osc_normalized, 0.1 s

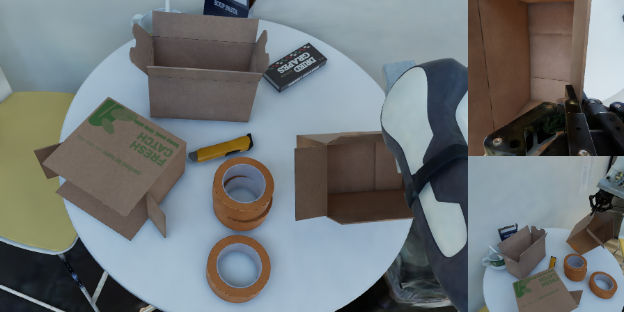R 525 -175 250, 33 3 -94, 94 7 33, 3. Camera 152 183 824, 50 -14 -85, -7 -99 12

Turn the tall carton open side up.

[-0.002, 0.009, -0.052, -0.003, 0.026, 0.005, 0.99]
